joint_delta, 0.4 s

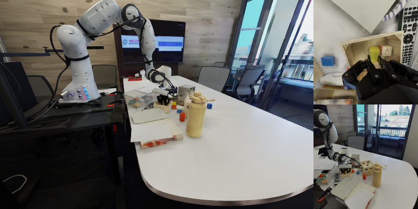R joints 4 54 2 -112 1 164 -35, 549 68 19, -5 3 -100, -62 78 5, 29. Camera 199 -831 448, 28 88 -39, 95 -31 0

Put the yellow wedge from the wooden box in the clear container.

R502446501476501470504471
